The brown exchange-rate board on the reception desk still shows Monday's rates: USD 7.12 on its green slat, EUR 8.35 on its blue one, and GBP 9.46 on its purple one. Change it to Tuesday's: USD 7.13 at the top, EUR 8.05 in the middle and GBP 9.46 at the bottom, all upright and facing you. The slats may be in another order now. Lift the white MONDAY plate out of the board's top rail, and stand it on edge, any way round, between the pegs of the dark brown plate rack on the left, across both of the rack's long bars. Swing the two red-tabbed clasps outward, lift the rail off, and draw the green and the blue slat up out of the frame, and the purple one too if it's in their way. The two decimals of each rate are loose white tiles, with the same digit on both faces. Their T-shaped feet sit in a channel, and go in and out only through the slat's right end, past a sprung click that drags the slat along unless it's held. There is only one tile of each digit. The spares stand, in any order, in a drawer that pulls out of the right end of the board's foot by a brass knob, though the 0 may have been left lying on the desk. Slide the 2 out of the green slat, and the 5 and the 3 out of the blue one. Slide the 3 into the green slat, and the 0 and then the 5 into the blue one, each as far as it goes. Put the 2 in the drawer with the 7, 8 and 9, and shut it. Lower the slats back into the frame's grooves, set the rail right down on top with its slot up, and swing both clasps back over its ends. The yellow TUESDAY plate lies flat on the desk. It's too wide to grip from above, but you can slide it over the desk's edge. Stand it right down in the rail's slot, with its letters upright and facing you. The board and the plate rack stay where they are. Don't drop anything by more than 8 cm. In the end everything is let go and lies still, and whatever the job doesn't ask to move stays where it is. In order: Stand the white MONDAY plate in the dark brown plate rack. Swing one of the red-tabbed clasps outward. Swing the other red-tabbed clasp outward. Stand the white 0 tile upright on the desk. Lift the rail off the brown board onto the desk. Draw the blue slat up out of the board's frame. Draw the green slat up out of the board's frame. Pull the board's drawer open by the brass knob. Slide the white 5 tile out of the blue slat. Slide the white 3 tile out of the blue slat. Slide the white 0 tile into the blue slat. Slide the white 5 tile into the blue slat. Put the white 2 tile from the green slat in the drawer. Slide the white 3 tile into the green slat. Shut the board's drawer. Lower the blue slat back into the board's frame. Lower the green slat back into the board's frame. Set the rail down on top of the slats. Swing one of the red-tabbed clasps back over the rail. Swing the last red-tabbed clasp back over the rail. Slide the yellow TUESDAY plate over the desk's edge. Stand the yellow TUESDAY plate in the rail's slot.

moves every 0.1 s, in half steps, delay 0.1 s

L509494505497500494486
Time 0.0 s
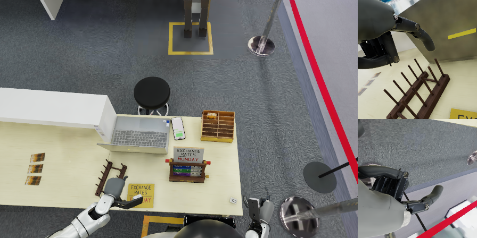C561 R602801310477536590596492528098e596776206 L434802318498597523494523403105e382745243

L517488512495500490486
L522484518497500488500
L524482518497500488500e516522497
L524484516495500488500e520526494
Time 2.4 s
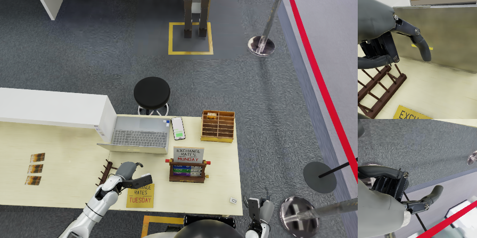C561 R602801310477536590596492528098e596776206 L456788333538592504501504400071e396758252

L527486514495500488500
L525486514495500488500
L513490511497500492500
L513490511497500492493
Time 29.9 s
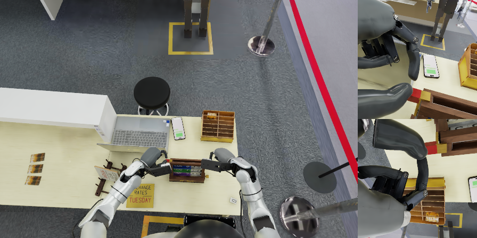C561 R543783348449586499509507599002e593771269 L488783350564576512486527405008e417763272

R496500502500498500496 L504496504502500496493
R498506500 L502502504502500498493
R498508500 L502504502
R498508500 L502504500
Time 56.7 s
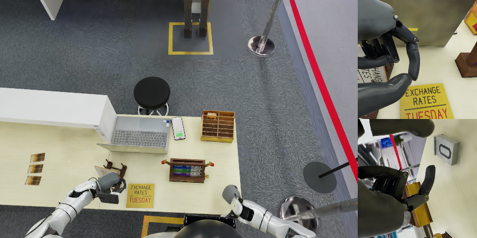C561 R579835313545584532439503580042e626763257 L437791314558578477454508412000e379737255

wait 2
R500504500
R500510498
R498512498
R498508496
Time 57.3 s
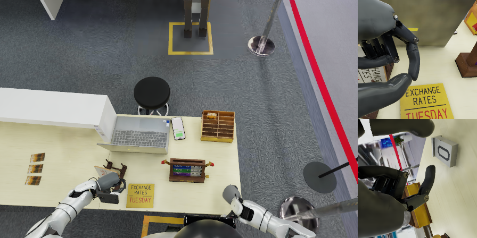C561 R579836312545584531440503580042e626763257 L437791314558578477454508412000e379737255

R498508498
R498512500
R498512498
R498510498e499498508
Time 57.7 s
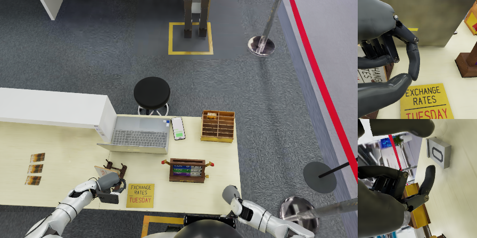C561 R579837313545584531440503580042e626764257 L437791314558578477454508412000e379737255

R498510498e499498508
R500506502
R500506500
R498506500
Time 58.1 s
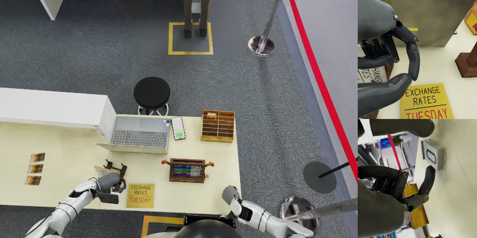C561 R579839312545584531440503580042e625764258 L437791314558578477454508412000e379737255

R498506500
R498506498
R500506498
R500500500
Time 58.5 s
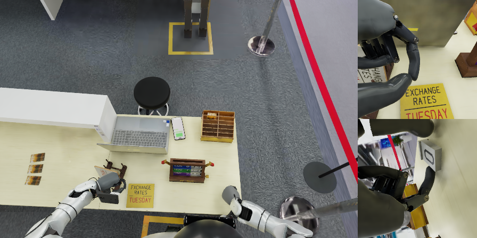C561 R579840312545584531440503580042e625764258 L437791314558578477454508412000e379737255

hold
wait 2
R500502500500500500486
R500502500500500500486
R500502500500500500484
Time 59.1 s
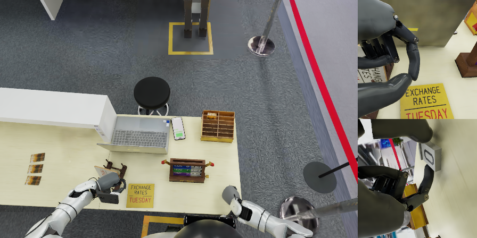C561 R579840312545584531440503580030e625764258 L437791314558578477454508412000e379737255

R498502500500500500489
R498502500500500500485
R500502500500500500485
R500502498500500500479
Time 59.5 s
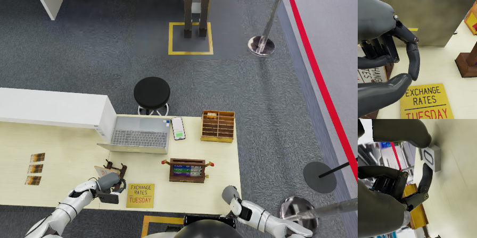C561 R579840313545583532440503580024e625764258 L437791314558578477454508412000e379737255

R500502498500500500479
R500492498500500500479
R500484498
R502462500
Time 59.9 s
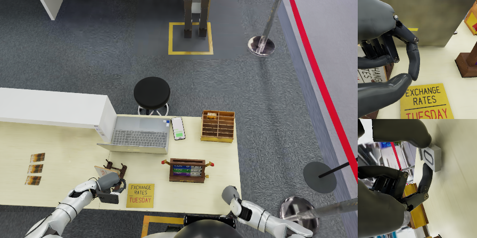C561 R579840312545583532440503580024e625764258 L437791314558578477454508412000e379737255

R502442504
R503460508
R503486506
hold
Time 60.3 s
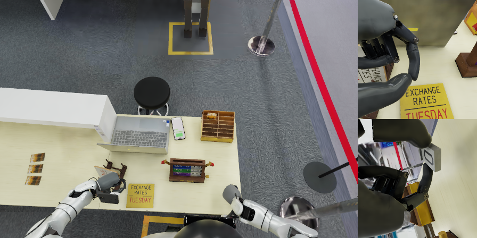C561 R579832312545584532439503580024e628761257 L437791314558578477454508412000e379737255

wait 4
R502498498503510514490
R501500494504520526490
R507504487505522528490
R507504487505522530490
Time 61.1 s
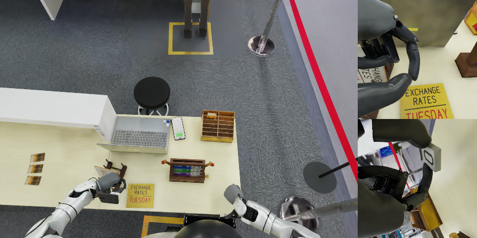C561 R579831312537588530447493585024e630762254 L437791314558578477454508412000e379737255

R507504487505522530490
R509506487505522528490
R509506485503524528490
R509506485503524528490
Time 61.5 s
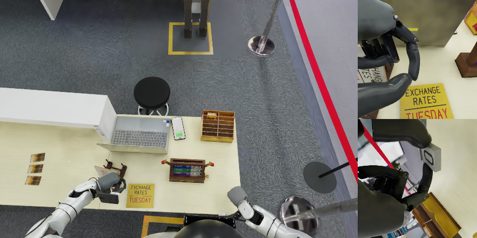C561 R579831311523593530462480590024e632762247 L437791314558578477454508412000e379737255

R507506487505522528490
R507506487505522528490e492514455
R507506487505522528490e489516451
R505508484503522530490
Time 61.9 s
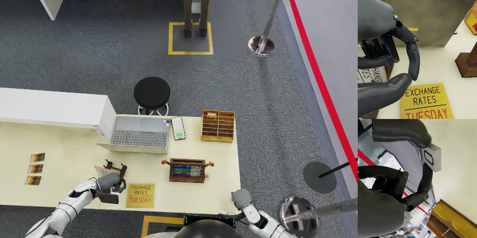C561 R581831309507595531483471594024e632764239 L437791314558578477454508412000e379737255

R505508484503522530490
R505506486505522528490
R503506486503522528490
R503506488503524530490e474518458
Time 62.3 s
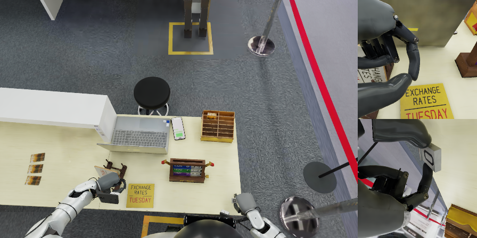C561 R582832307490593535509466594024e630766232 L437791314558578477454508412000e379737255

R503506488505524530490e468520457
R502508482503524530490
R503508484503522530490
R503506488505522530490
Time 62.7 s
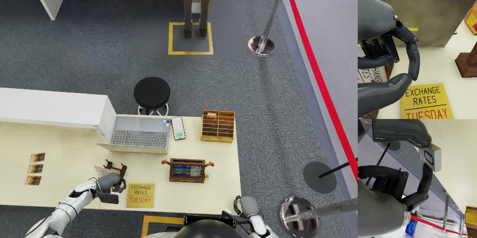C561 R582832305477588541529466589024e625769225 L437791314558578477454508412000e379737255

R503506488505522528490e459518464
R501506486503522528490e452520460
R503508484503524532490
R503506488505522530490
